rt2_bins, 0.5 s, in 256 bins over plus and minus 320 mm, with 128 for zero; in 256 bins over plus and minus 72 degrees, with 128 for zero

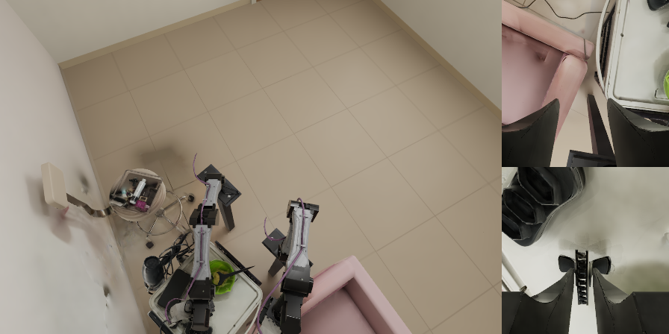R 396 153 53, 40 4 -91, -30 -94 -18, 19. L 236 350 245, 64 11 -76, 20 -98 3, 48. Camera 246 259 1342, -30 -30 -91, -71 70 0

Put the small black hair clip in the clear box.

0 118 108 161 132 123 128 255 128 128 128 128 128 128 113
